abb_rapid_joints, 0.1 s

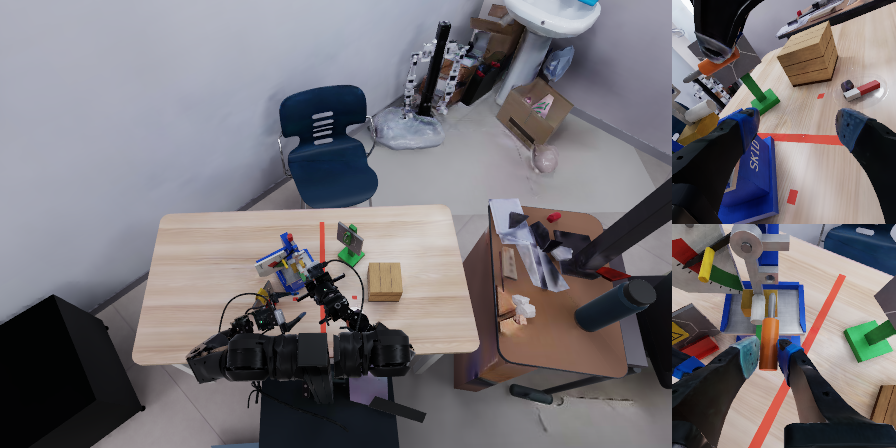R joints 12 16 -50 109 11 -25 -50, 307 33 201, 73 38 -57, 47 -88 1, 13. L joints -8 -46 54 68 4 -6 -56, 231 72 142, 40 -91 -9, -82 -32 -47, 61. Camera -178 -35 1368, 50 -1 -87, -3 -100 0
T_ROB_R: MoveAbsJ [11.9,15.8,-50.1,109.4,10.9,-24.8,-50.1], vmax, fine, tool0;
T_ROB_R: g_MoveTo 13.2;
T_ROB_L: MoveAbsJ [-7.6,-46.0,53.9,68.3,4.2,-5.7,-55.7], vmax, fine, tool0;
T_ROB_L: g_MoveTo 61.0;

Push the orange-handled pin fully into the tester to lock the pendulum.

T_ROB_R: MoveAbsJ [12.7,15.0,-49.8,108.3,11.4,-24.5,-50.2], vmax, fine, tool0;
T_ROB_R: g_MoveTo 0.0;
T_ROB_L: MoveAbsJ [-7.8,-45.8,54.1,68.5,4.5,-5.8,-55.6], vmax, fine, tool0;
T_ROB_L: g_MoveTo 59.8;
